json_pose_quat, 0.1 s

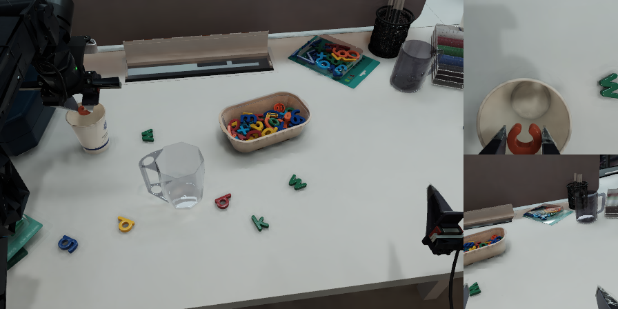R 242 -304 164, 100 0 -7, -1 -98 -19, 88. L 558 246 107, 35 -4 -94, -10 -99 0, 22. Camera -52 50 622, 66 -9 -74, -13 -99 0
{"right": {"position": [0.242, -0.304, 0.164], "rotation": [0.063, -0.729, 0.069, -0.678], "gripper": 0.088}, "left": {"position": [0.558, 0.246, 0.107], "rotation": [0.009, 0.983, -0.050, 0.178], "gripper": 0.022}}

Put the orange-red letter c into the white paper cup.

{"left": {"position": [0.563, 0.247, 0.091], "rotation": [0.010, 0.984, -0.049, 0.170], "gripper": 0.009}}
